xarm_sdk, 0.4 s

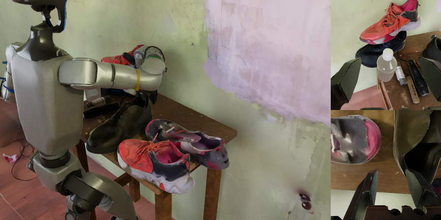R 296 -96 128, 7 -3 -100, -3 100 -3, 41. L 230 269 212, 87 -40 -29, -40 -91 7, 82. Camera -494 -844 785, 64 54 -54, 65 -76 0
right.set_servo_cartesian([296.2, -96.3, 127.7, -178.2, 3.9, -178.2])
right.set_gripper_position(428)
left.set_servo_cartesian([229.9, 269.0, 211.6, 165.7, -72.9, -10.0])
left.set_gripper_position(850)

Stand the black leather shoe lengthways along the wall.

right.set_servo_cartesian([281.8, -79.4, 124.4, -175.8, 0.7, -169.9])
right.set_gripper_position(443)
left.set_servo_cartesian([229.9, 268.8, 211.7, 165.7, -72.9, -10.1])
